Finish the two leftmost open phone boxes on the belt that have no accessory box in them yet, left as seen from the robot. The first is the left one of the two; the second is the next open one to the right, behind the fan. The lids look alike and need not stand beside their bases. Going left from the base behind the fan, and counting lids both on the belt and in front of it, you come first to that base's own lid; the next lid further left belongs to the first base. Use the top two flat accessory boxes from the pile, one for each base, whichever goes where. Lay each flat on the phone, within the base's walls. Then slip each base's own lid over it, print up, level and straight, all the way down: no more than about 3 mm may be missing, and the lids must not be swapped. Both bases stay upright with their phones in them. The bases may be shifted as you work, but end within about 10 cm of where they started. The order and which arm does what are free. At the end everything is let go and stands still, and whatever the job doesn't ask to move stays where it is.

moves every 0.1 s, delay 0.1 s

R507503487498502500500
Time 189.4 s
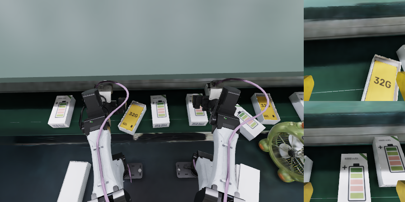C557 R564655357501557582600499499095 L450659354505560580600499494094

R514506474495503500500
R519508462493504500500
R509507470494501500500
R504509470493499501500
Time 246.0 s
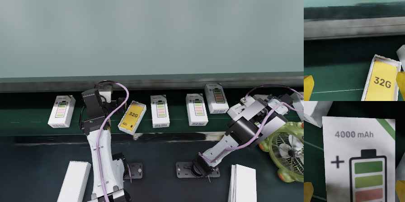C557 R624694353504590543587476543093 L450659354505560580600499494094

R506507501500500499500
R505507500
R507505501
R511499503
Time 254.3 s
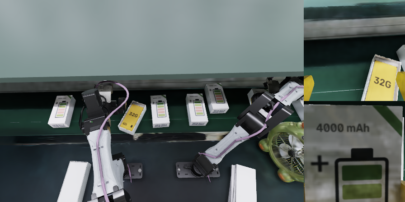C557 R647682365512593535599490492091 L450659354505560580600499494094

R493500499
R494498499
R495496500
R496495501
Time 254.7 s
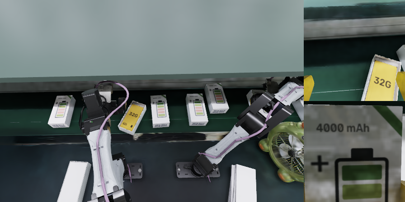C557 R646684365511593534599491492091 L450659354505560580600499494094

R497494501
R498494502
R497496502
R498498501
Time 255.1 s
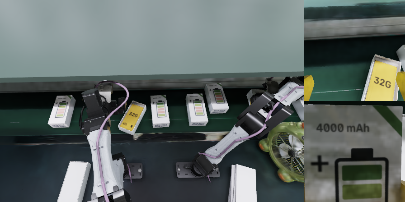C557 R645683364512593535599491492091 L450659354505560580600499494094

hold
hold
hold
hold
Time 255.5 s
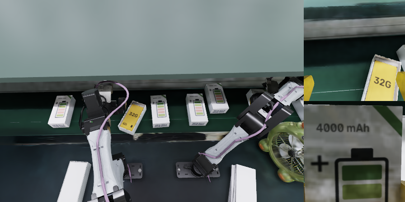C557 R645683365511593535599492492091 L450659354505560580600499494094

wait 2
R511500501502499494490
R521500501504499488490
R530500502506499483490
R536500503507499479490
R536501502506499483490
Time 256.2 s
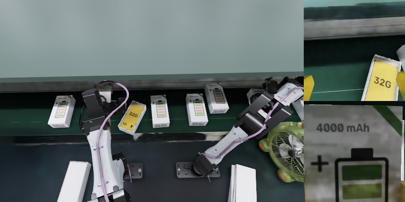C557 R647683366516591539599486493091 L450659354505560580600499494094

R532504500503500487490
R527504499501500492490
R522508499500500496490
R520510499499500499490
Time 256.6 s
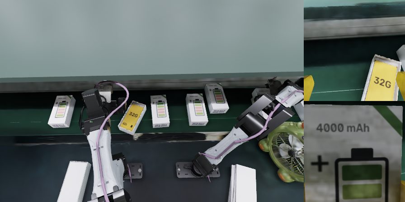C557 R652682366524587543597477492091 L450659354505560580600499494094

R520513499499500502490
R517518499498499506490
R512522498498499510490
R509524498498498513490
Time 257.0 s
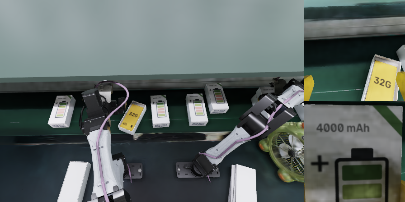C557 R658680366525586544597477492091 L450659354505560580600499494094

R505524497498498515490
R506523499498499513490
R507523500498499511490
R502523503496499509490
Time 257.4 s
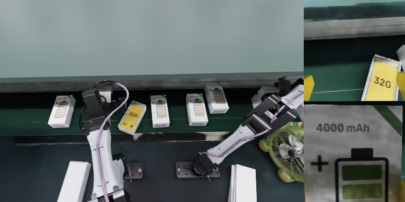C557 R661682367516588545599486492091 L450659354505560580600499494094

R497524504495499507490
R494525504493499506490
R496525504492500505490
R500526506492500503490
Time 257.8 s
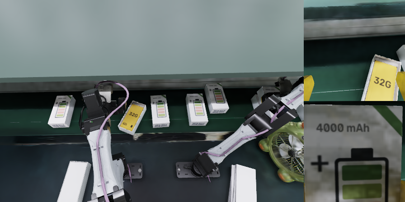C557 R661683368513589544599489493091 L450659354505560580600499494094

R503527504492500501490
R504527499493501501490
R505527495493501502490
R505527493494501502490
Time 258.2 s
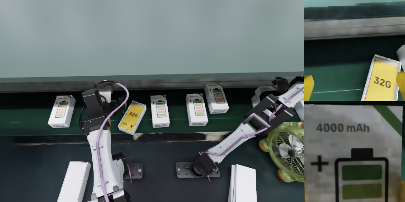C557 R660684371512591541599489495091 L450659354505560580600499494094

R505529492494501502490
R505528492495501502490
R504528493495501502490
R504527494495501502490
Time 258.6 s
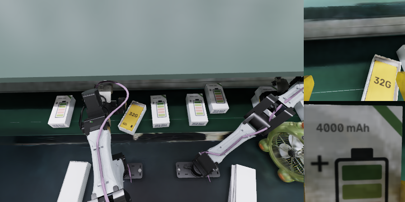C557 R660685370512591540599489494091 L450659354505560580600499494094

R505525495495501502490
R505524495496501502490
R505524495496501502490
R504524496496501501490
R504523497496500501490
R503522497496500502490
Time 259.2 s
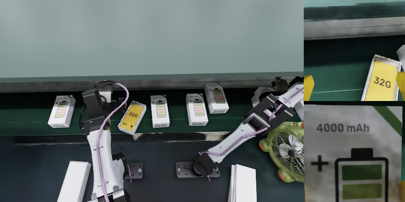C557 R660686370511591539599490494091 L450659354505560580600499494094

R503520496496500502490
R502518496497500502490
R502518496497500501490
R501518496497500501490
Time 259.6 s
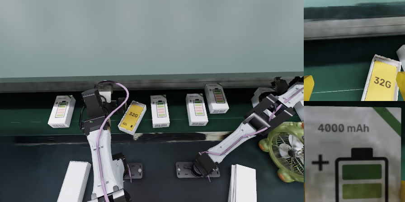C557 R660687370511592539599491494091 L450659354505560580600499494094

R502518496497500501490
R502518496497500501490
R502518496497500501490
R501518496497500501490
R502518496497500501490
R502518496497500501490
R502518496497500501490
R501511498499500500490
R502503499502500499490
R501497499503500498490
R501491498504500496490
R499488494505500494490
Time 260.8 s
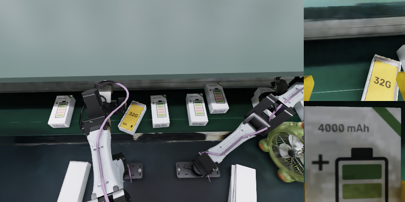C557 R660687370512591539599490494091 L450659354505560580600499494094

R497485490505501491490
R496483487506501488490
R496482485505501487490
R495487483504501489490
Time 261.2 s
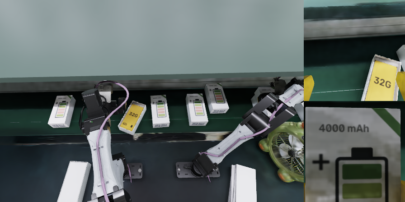C557 R659685369520587544598481493091 L450659354505560580600499494094

R495490482503501491490
R497490487502500493490
R497494488500500496490
R500495489498500499490
